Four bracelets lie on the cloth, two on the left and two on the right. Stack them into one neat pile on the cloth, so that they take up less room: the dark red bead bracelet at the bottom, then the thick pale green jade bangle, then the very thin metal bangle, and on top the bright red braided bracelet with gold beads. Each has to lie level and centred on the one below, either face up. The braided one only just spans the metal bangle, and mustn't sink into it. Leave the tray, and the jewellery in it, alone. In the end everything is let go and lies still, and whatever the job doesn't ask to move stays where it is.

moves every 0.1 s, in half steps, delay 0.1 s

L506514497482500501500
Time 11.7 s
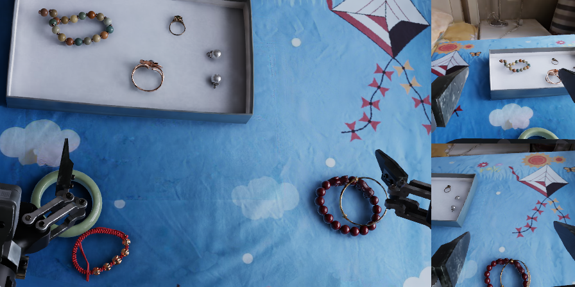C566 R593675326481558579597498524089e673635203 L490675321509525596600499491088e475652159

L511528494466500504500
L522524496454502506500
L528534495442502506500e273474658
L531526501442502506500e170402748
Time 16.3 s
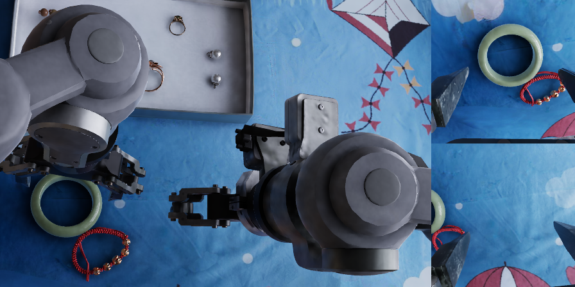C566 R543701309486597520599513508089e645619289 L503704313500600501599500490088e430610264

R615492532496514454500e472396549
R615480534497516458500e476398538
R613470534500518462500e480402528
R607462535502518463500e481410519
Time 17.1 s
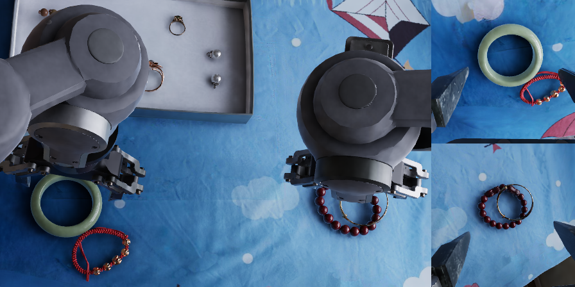C566 R585692317539591511591463484089e637585301 L503704313500600501599500490088e430610264

R528482508500506490500e494478501
R512492502497504494500e492492503
R504496499495504497500
R502498498495504497500
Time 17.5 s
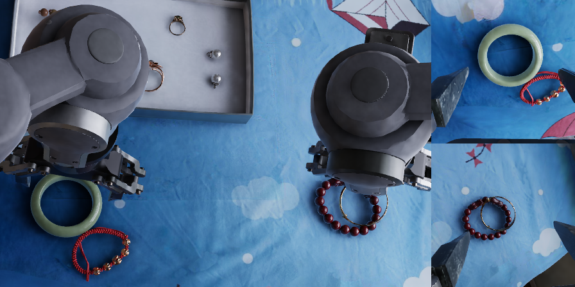C566 R589690319543589513590460481089e637580301 L503704313500600501599500490088e430610264

R502498498495504497500
R500498500495504497500
R500498500495504497500
R500520500500500500500
R500538500498502498500
R502544498
R500526500
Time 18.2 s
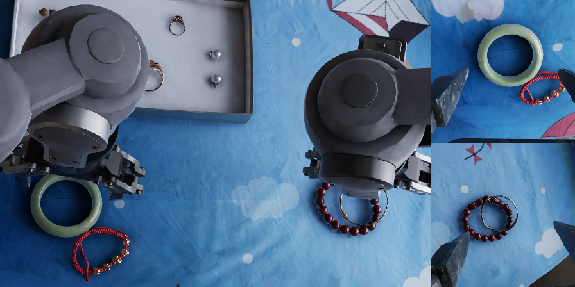C566 R590694318544589512589459481089e636582302 L503704313500600501599500490088e430610264

R500520500
R498522502
R500522500
R498520500
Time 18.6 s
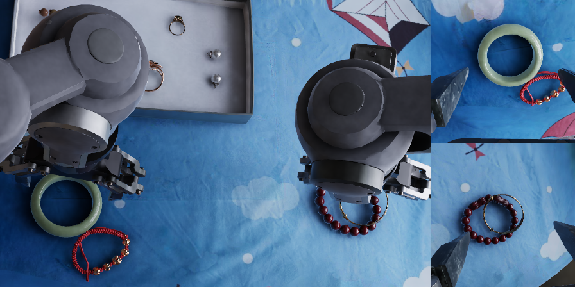C566 R590698318544589511589458481089e635584302 L503704313500600501599500490088e430610264

R498518502
R498518502498502500500
R500518502
R498514500
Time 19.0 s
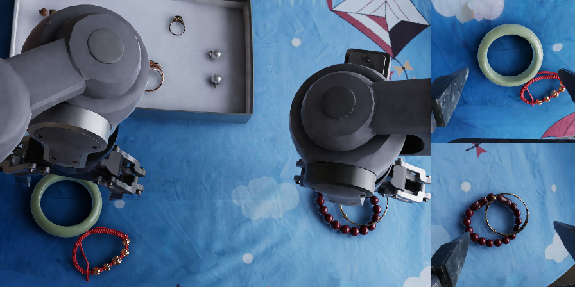C566 R590701318544589511589458480089e634586302 L503704313500600501599500490088e430610264

R498508500
R498504502
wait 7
R506510499507506503492
R510520500511512506492
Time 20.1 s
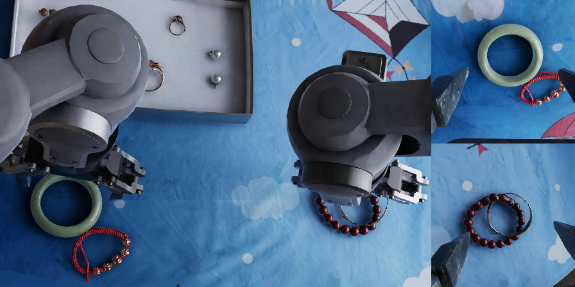C566 R590703319544589511589459479088e634587302 L503704313500600501599500490088e430610264

R515524493511516506486
R515524495513516506490
R509514494509508505493
R507514493
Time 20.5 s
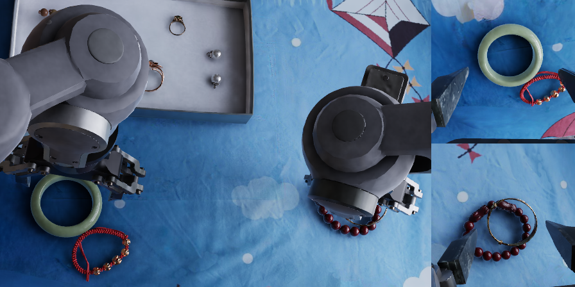C566 R592707319541590515588465467074e637589301 L503704313500600501599500490088e430610264

R504514499
R508514499
R508512501
R506512501
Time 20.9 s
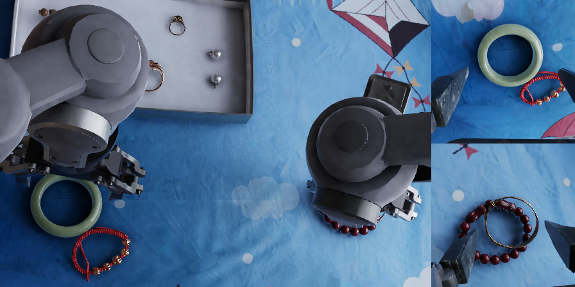C566 R593709319541590516588466467073e638591301 L503704313500600501599500490088e430610264

R507514503e507518495
R504510501e507516495
R504506497
hold
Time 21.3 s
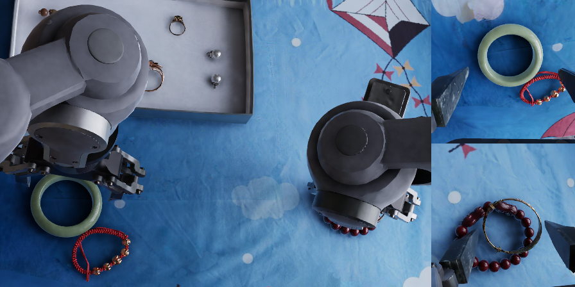C566 R594712319541590516588466467073e639593300 L503704313500600501599500490088e430610264

R502500502500500500480
R502500500500500500480
R500500500500500500485
R500500500500500500493
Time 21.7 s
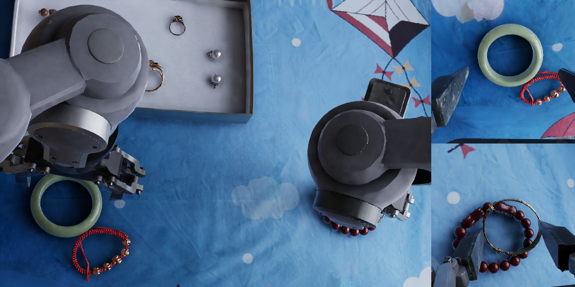C566 R594712319541590516588466467060e640593300 L503704313500600501599500490088e430610264

R500500500500500500493
R500500500500500500493
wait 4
R500472500
R500446500
R487450520497496507490
R480468536496492515490
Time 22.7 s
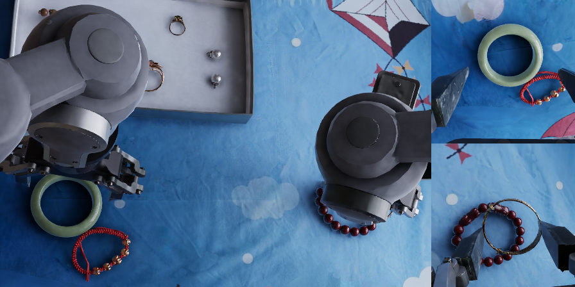C566 R594707319540590515588466468060e642590299 L503704313500600501599500490088e430610264

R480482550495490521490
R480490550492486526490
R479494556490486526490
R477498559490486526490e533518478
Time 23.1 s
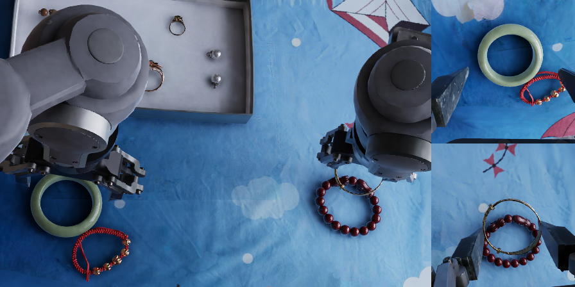C566 R589704328524596512596479480060e648588296 L503704313500600501599500490088e430610264

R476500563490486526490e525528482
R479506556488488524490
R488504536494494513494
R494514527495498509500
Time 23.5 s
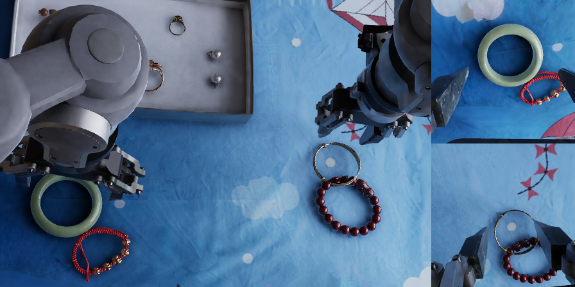C566 R585705338506600506599494492051e652591293 L503704313500600501599500490088e430610264

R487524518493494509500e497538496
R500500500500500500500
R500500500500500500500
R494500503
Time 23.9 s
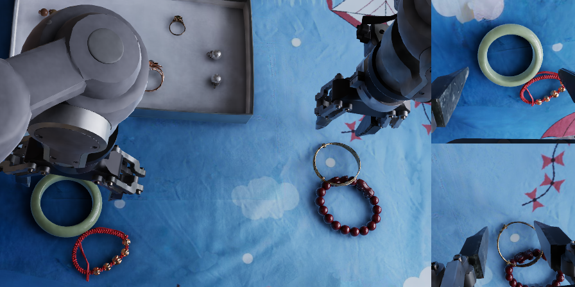C566 R584707341503600504600497494051e652595292 L503704313500600501599500490088e430610264

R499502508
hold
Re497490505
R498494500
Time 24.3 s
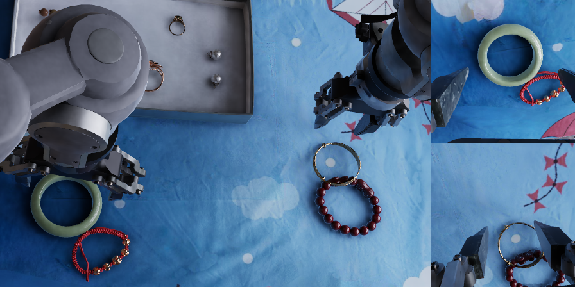C566 R584707341503600504600498495051e652595292 L503704313500600501599500490088e430610264

R500490502e505508495
R500486488495502497508e503514495
R500488474491502495508
R498488476491502497506
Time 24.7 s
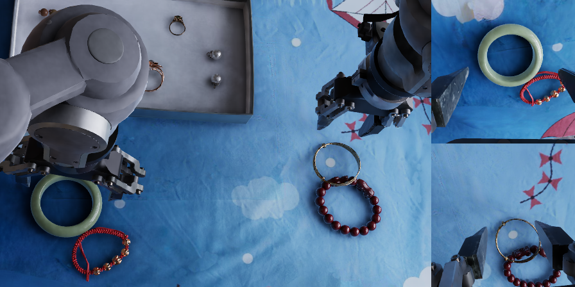C566 R585706340504600501600496494055e652596292 L503704313500600501599500490088e430610264

R498490486
R499494492497500496514
R500498488495500495513
R498500486493502497509
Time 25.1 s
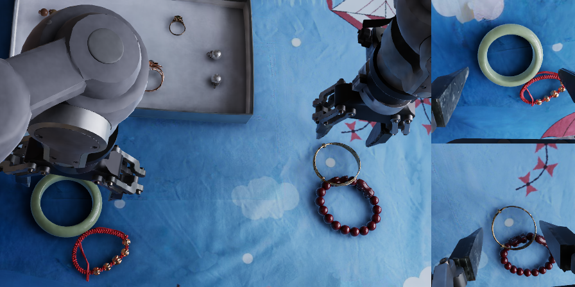C566 R585705336506600498600494493063e652596293 L503704313500600501599500490088e430610264

R502500488493502497500e494514501
R504502487493502495500
R498502486493502497500
R493502493
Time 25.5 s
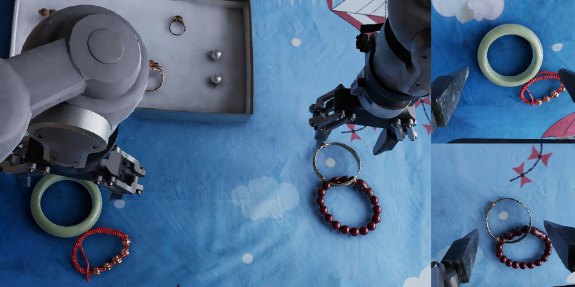C566 R586705333510599492599490492071e651599293 L503704313500600501599500490088e430610264

R494500499
hold
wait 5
R501512496502500489500
R501522494503500483500
